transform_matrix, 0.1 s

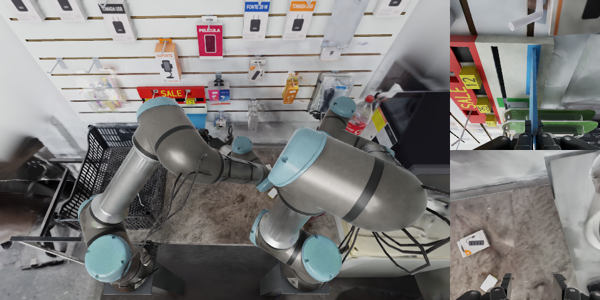R 439 -410 291, 9 -1 -100, -18 -98 0, 52. L 572 111 274, 67 75 1, 4 -2 -100, 5. Camera -128 -32 1162, 55 0 -83, 0 -100 0
right matrix: 0.980 -0.177 0.087 0.439 -0.176 -0.984 -0.014 -0.410 0.088 -0.001 -0.996 0.291; gripper: 0.052
left matrix: 0.745 0.044 0.666 0.572 -0.666 -0.022 0.746 0.111 0.048 -0.999 0.013 0.274; gripper: 0.005

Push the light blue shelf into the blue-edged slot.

right matrix: 0.980 -0.177 0.087 0.439 -0.176 -0.984 -0.014 -0.410 0.089 -0.002 -0.996 0.291
left matrix: 0.751 0.034 0.660 0.575 -0.660 -0.017 0.751 0.110 0.037 -0.999 0.009 0.274; gripper: 0.000
